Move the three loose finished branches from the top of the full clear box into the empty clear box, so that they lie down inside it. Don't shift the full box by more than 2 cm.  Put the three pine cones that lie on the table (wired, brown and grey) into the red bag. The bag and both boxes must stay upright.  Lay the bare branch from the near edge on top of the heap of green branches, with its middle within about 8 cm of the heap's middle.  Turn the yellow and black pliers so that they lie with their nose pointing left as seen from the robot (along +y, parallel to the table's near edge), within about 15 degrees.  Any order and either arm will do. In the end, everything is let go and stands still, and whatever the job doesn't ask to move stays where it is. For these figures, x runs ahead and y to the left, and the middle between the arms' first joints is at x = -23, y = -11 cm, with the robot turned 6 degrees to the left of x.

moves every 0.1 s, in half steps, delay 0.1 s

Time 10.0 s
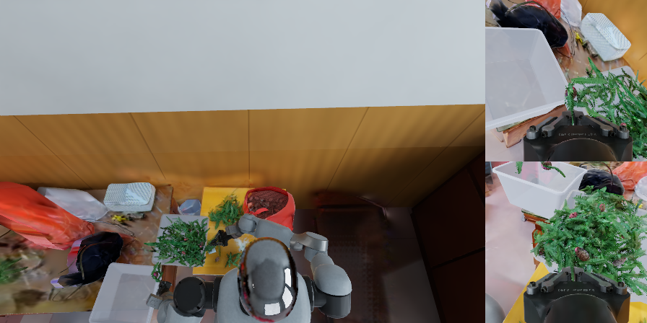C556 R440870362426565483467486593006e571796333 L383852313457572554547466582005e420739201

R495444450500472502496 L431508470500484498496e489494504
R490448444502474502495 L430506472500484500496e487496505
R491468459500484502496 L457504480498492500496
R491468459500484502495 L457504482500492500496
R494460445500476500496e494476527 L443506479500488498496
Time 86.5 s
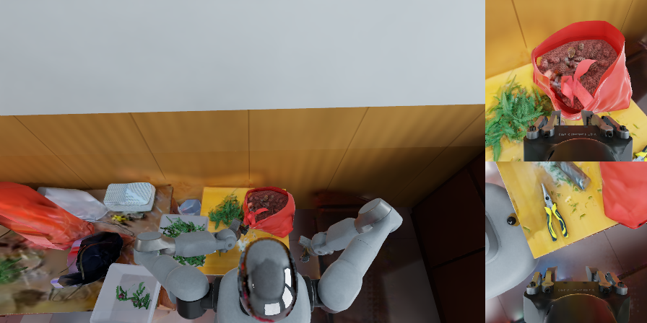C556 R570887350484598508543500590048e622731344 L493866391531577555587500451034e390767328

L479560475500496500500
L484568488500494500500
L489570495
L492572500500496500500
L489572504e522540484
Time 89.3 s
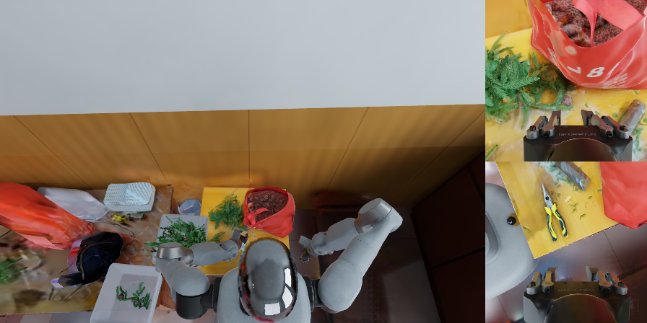C556 R570887350484598508543500590048e622731344 L492909395529577558590499456034e409789325

L509550543
L500550545
L496540536
L496530528
L495518513502498502467
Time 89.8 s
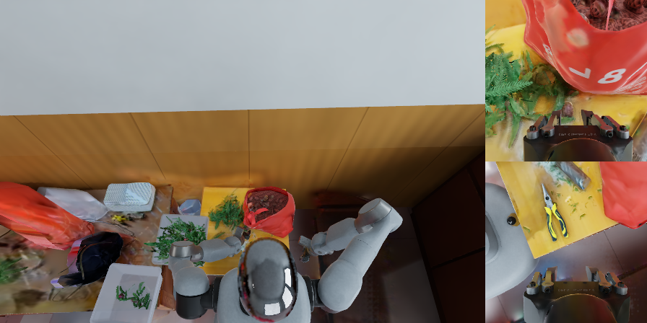C556 R570887350484598508543500590048e622731344 L495919404529577558590499456034e420793327

L497506505500498502467
L496502499500500502478
L496502499500500502480
L496502499500500500480
L496502499500500500480
L491482486
L484464470
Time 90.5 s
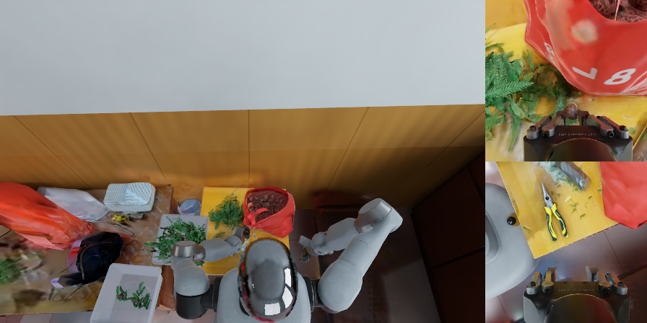C556 R570887350484598508543500590049e622731344 L494919403527577558590500457021e419793326

L488452462
L500446463e446484476
L507466479e469494481
L510486492
L509494498
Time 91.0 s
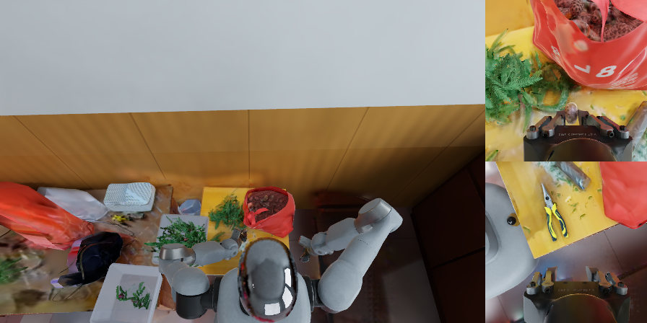C556 R570887350484598508543500590049e622731344 L491911397527577558590500457021e409790323

L504496501
L504498501
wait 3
L490464473500502500490
L475428447500504500490
L477408437498506500490
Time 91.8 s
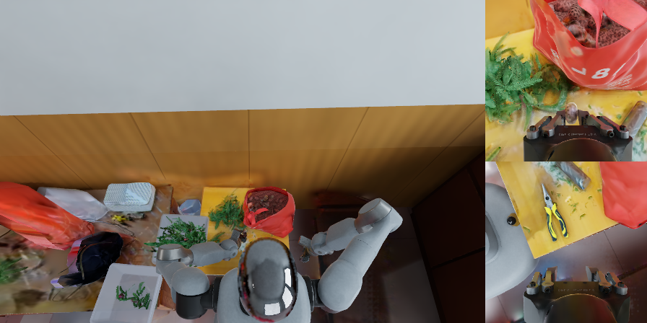C556 R570887350484598508543500590049e622731344 L489906394527577558590501457021e405788322

L493400439498508498490
L505386458499508496490e437454470
L506382473498506498490e445456471
L518376494500506498490
L524378503500508498490
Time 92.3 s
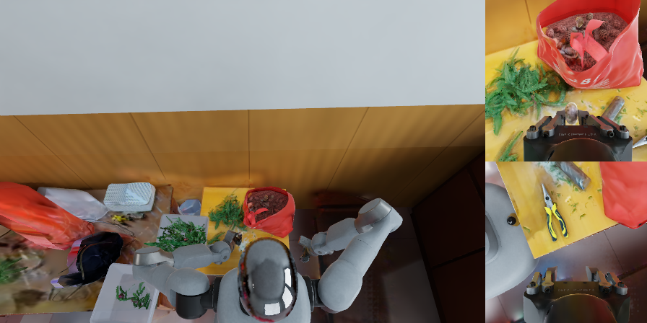C556 R570887350484598508543500590049e622731344 L485878382530578554587500451021e388775316

L531394536500506498490
L537416555500506498490
L536446568e520502531
L532472567502504500490e527510533
L516494540
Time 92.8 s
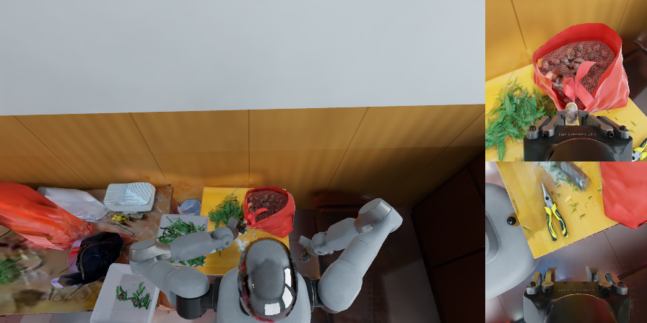C556 R570887350484598508543500590049e622731344 L493860394533578553585500447021e388770321

L512496546
L521502554498502500490
L529498572500504500490
L522500577e536492551
L523502573500502500490e537488553
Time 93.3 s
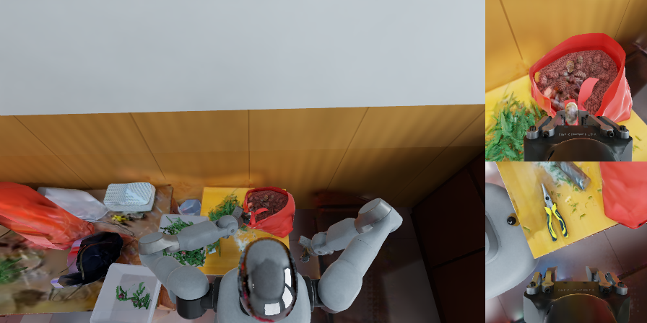C556 R570887350484598508543500590049e622731344 L499860408534579552584499445021e396772330

L523502573
L519504572500502502490
L524504569
L521510572
L522518568502502502490e551484548
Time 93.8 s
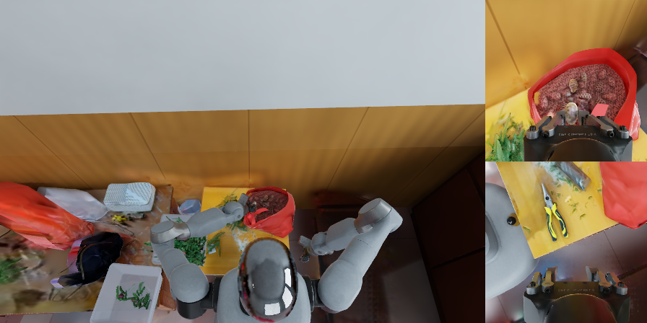C556 R570887350484598508543500590049e622731344 L507861424536578550582499443021e407771341

L517532563e551484546
L513540562
L510556547
L509560541
L503562531
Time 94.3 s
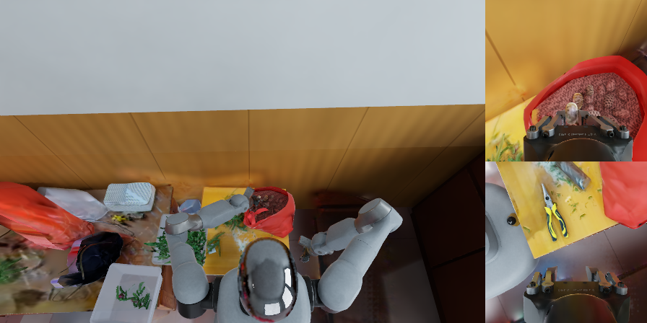C556 R570887350484598508543500590049e622731344 L513870436537578550581500441021e419771349

L501556523
L498544520
L497526512
L498520510
L502522511e523498509
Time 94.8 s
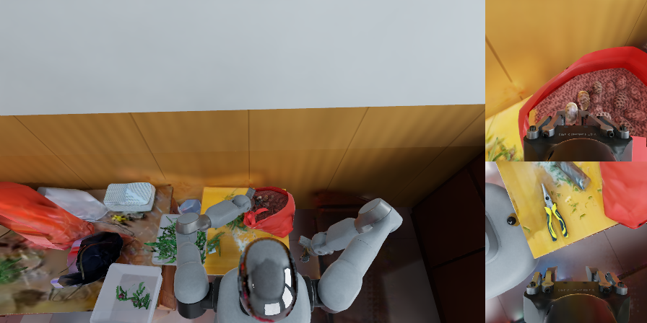C556 R570887350484598508543500590049e622731344 L515880441536578551582500442021e429775350

L502522509e523500507
L497516512
L499512512
L503514507
L501514504
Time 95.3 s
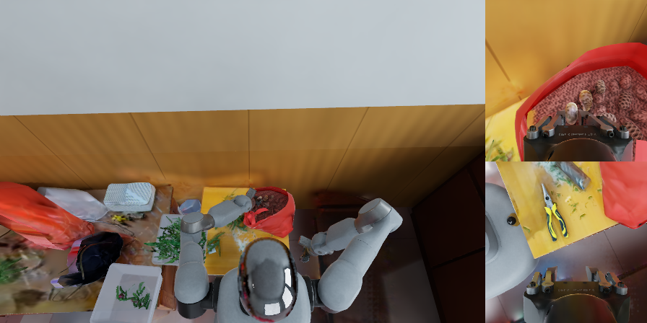C556 R570887350484598508543500590049e622731344 L516884442536579551582500442021e433776351

L501516506
L499510504
L498504502
hold
hold
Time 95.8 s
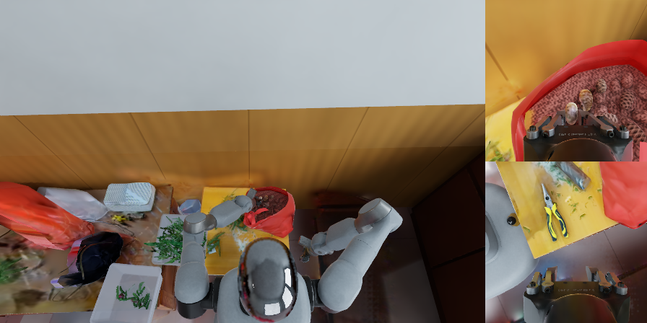C556 R570887350484598508543500590049e622731344 L516887443536579551582500442021e436776351

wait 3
L500500502498500500514
L500500502498500500514
L500498502500500500512
L504496501
L504498501
hold
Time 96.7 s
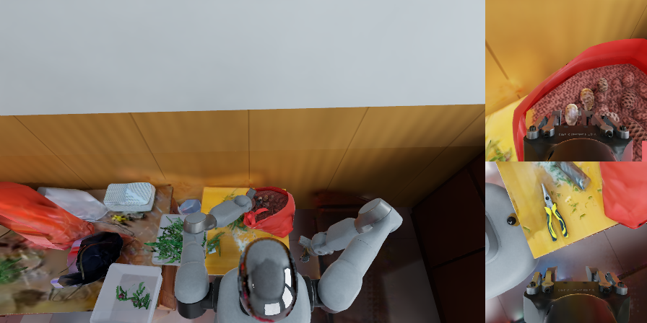C556 R570887350484598508543500590049e622731344 L516887443536579550582500442034e434776351

hold
L487460483
L476420468
L480396461
L496394452
L492400443
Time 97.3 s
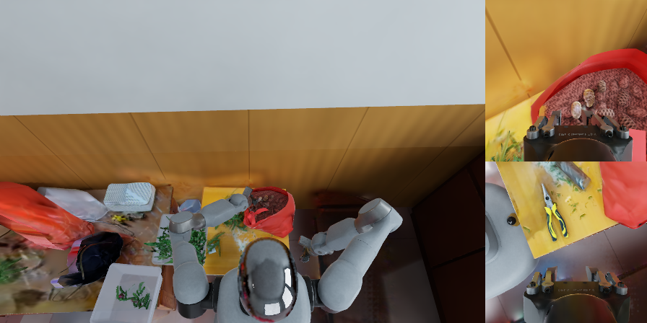C556 R570887350484598508543500590049e622731344 L509870437534579550582500443034e418769349

L482404443
L481414440
L481422438
L493456459e463470490
L505484485e489482502
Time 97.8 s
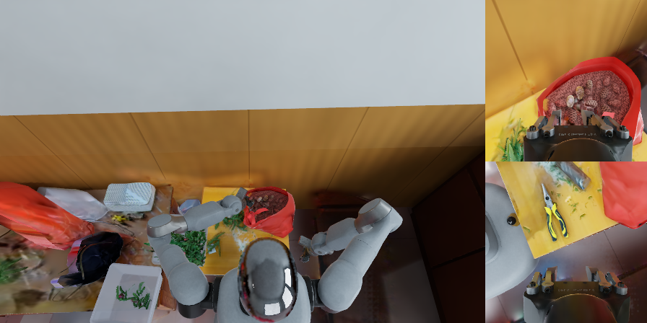C556 R570887350484598508543500590049e622731344 L503852425535579550582500443034e402762344

L503498497
hold
hold
hold
hold
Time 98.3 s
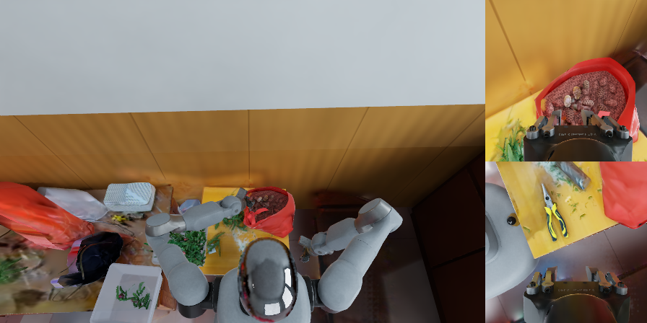C556 R570887350484598508543500590049e622731344 L503850424536579550581500442034e401760344

hold
hold
hold
hold
hold
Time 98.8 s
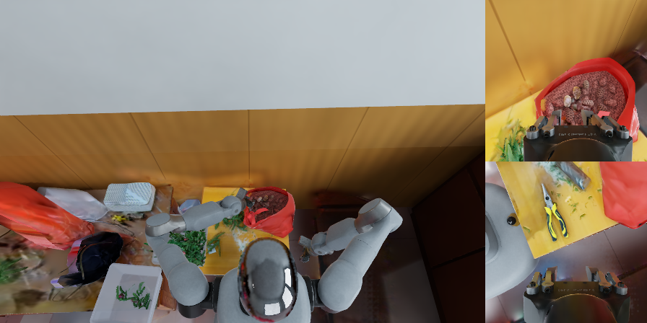C556 R570887350484598508543500590049e622731344 L503850424536579550581500442034e401760344

hold
hold
hold
hold
hold
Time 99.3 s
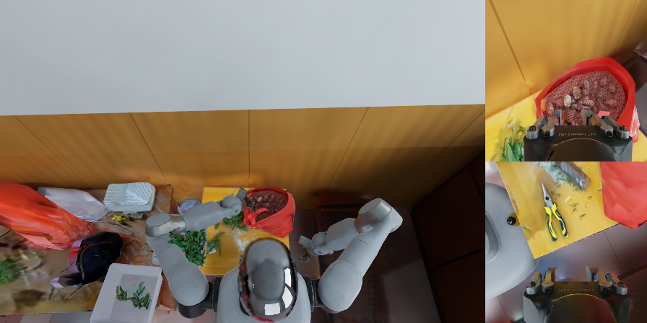C556 R570887350484598508543500590049e622731344 L503850424536579550581500442034e401760344

done
